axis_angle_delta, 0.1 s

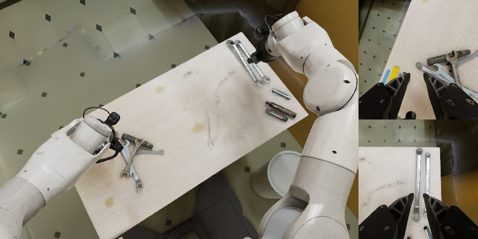R 465 -574 89, 29 0 -96, 0 -100 0, 24. L 499 33 81, 27 -12 -96, -90 -38 -20, 31. Camera 158 -44 972, 28 -17 -95, -53 -85 0

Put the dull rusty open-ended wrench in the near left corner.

right position: 0.0 0.0 0.0; rotation: -0.66 -0.32 -0.68 0.1; gripper: 2.4
left position: -5.7 -3.2 -0.2; rotation: -0.83 0.22 0.51 12.7; gripper: 3.1
